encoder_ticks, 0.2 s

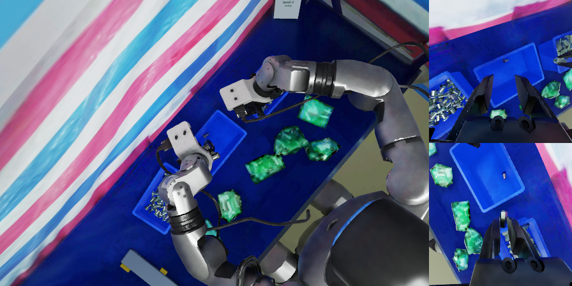R joints -78 -48 65 19 45 49 50, 318 -94 82, 2 43 -90, 90 -40 -17, 12. L joints -67 32 -30 23 -111 75 56, 332 42 87, 28 -35 -90, -32 -91 25, 36. Camera 236 95 890, 10 -10 -99, -72 -70 0
1163,1500,2792,2265,2563,2605,2618,12,1281,2415,1707,2315,782,2900,2685,36

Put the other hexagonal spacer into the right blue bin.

1215,1434,2748,2248,2601,2599,2582,0,1285,2301,1769,2364,770,2844,2874,36
